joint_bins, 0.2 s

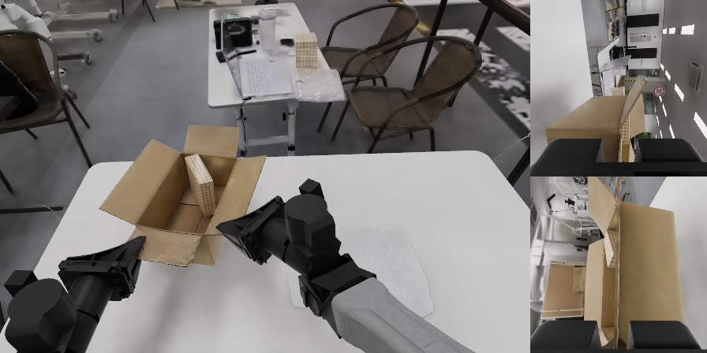R joints 29 125 93 17 -16 77, 504 129 186, 67 70 -25, -6 -28 -96, 2. L joints 11 97 41 48 8 -86, 476 270 177, 99 4 -13, 13 -4 99, 4. Camera 157 23 655, 72 6 -70, 5 -100 -3

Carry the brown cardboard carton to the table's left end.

133 134 135 129 130 131 0 138 127 127 128 136 129 0
